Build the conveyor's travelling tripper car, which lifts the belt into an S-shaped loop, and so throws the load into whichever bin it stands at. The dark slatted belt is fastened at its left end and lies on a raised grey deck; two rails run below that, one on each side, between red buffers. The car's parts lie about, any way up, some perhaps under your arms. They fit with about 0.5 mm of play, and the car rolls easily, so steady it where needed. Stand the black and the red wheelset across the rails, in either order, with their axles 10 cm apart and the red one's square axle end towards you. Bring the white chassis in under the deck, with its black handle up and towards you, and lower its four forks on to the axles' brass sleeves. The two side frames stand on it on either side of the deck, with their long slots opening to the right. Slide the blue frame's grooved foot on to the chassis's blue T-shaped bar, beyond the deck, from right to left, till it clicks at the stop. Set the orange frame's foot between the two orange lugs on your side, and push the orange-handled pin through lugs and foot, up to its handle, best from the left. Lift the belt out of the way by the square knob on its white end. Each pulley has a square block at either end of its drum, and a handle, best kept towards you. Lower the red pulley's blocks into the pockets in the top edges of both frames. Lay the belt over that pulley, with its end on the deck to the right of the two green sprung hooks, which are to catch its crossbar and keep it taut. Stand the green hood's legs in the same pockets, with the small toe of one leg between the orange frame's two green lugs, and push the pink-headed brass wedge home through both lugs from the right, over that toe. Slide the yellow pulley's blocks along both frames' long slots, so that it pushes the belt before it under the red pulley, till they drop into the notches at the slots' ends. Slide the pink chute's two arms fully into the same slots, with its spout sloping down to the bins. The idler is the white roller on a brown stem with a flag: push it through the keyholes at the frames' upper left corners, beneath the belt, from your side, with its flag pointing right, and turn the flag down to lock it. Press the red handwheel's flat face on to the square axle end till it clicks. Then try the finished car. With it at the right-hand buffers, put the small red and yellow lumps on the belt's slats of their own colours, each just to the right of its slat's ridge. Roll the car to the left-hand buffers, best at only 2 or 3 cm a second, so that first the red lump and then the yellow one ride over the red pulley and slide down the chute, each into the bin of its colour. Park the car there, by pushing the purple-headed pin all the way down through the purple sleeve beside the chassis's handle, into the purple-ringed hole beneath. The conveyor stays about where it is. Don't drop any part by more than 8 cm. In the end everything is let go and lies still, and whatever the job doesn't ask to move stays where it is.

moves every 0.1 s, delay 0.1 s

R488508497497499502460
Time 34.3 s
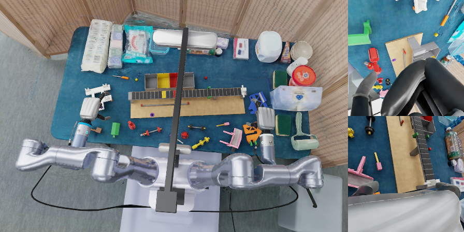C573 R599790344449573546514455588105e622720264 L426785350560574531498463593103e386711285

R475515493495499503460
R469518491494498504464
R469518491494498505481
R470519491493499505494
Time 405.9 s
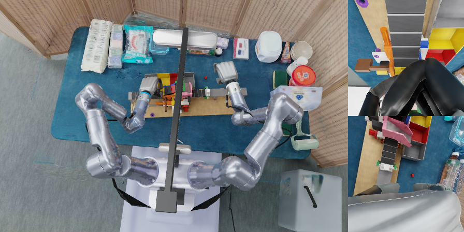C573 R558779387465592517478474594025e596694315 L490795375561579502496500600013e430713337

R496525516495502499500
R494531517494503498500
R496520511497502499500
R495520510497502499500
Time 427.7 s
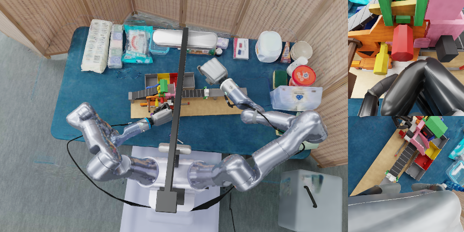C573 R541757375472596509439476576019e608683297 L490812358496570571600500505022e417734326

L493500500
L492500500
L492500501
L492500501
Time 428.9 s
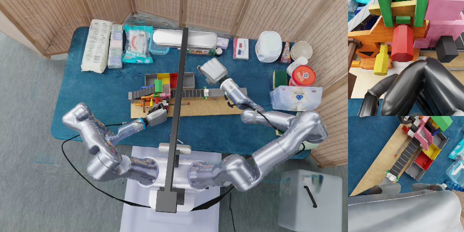C573 R541757375472596509439476576020e608683297 L484812358496570571600500505022e414733325

L492500500
L492500500
L494500500
L496500500
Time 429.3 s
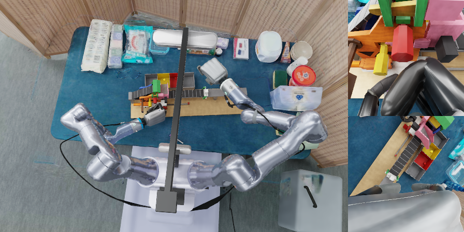C573 R541757375472596509439476576020e608683297 L482812357496570571600500505022e413732324

L498500500
hold
hold
hold
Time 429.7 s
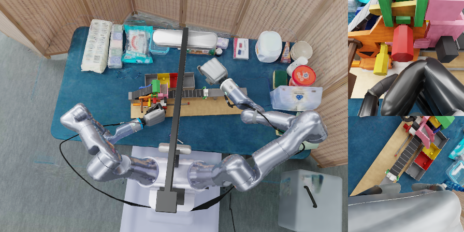C573 R541757375472596509439476576020e608683297 L482812357496570571600500505022e413732324

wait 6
L501500500500500500510
L503500500500500500510
L503499499500500500505
L504498497
L505490488498500499500
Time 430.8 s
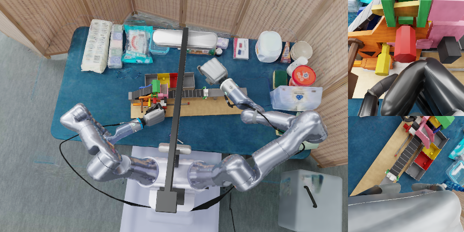C573 R541757375472596509439476576020e608683297 L481812357495570571600501506024e413732324

L505483481497499498500
L507489480491496494506
L507499483487493492506
L508502487486493491505
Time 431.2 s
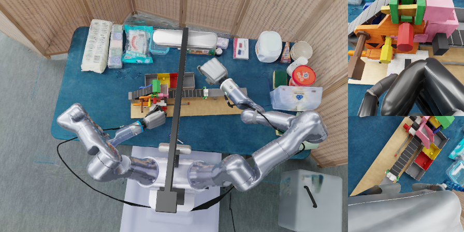C573 R541757375472596509439476576020e608683297 L482808351495576565599497511026e411730323

L509503488485493491500
L508503490486493491500
L509503489486493491500
L509503490486493491500
